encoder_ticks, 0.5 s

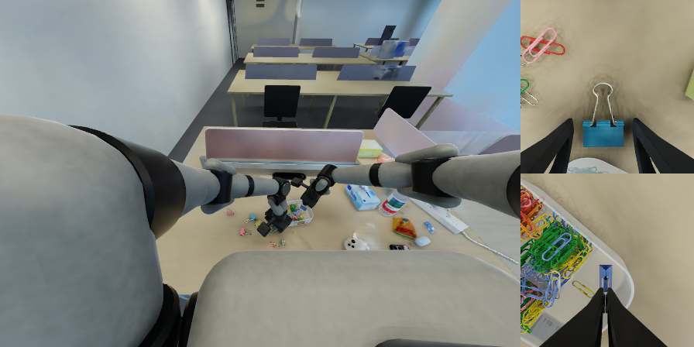R joints -53 27 -84 -64 54 36 -12, 493 -161 51, 13 15 -98, 76 -65 1, 4. L joints -44 -1 -84 -54 -100 -59 -22, 390 -13 14, -5 6 -100, 71 70 1, 50. Torso joints 698. Base. Camera 63 60 689, 71 0 -71, 0 -100 0
1445,2353,1091,1323,2659,2463,1907,4,1543,2035,1094,1436,909,1380,1798,50,698,0,0,2048

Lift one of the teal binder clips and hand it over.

1452,2347,1096,1334,2647,2455,1895,0,1543,2034,1094,1438,908,1381,1799,39,698,0,0,2048
